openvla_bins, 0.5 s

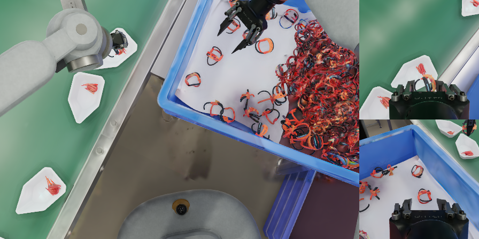R 120 -195 1025, -47 48 74, -60 -79 13, 56. L -161 -180 1004, 8 -13 99, 95 -30 -12, 44. Camera 1055, 0 -16 -99

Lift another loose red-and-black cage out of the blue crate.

128 129 127 128 127 128 141 118 124 136 122 123 117 0
